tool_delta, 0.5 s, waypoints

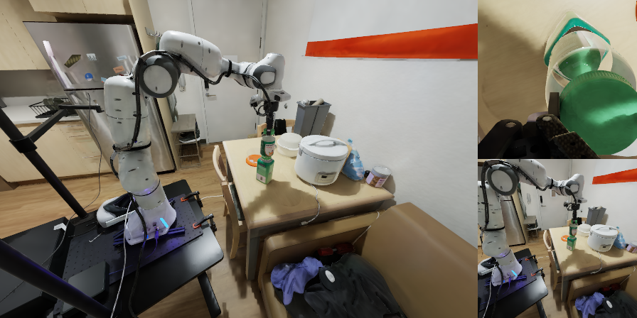R 158 351 782, 1 100 0, 14 0 99, 58. Camera 695, 0 56 83, 100 0 0

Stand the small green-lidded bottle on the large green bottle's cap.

R501501500500500500529
